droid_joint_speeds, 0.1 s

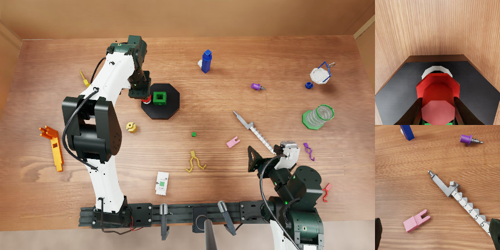R joints -4 1 10 -38 -15 7, 198 -223 123, 87 18 -47, 8 -97 -23, 95. L joints -9 128 106 -67 1 -95, 430 188 70, 1 -3 -100, 100 -4 1, 26. Camera 61 25 785, 32 0 -95, -2 -100 -1

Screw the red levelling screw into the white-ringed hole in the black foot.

[0.00, 0.00, 0.00, 0.00, 0.00, 0.00, 0.00, 0.00, 0.01, -0.07, 0.09, 0.00, 0.00, 0.85]
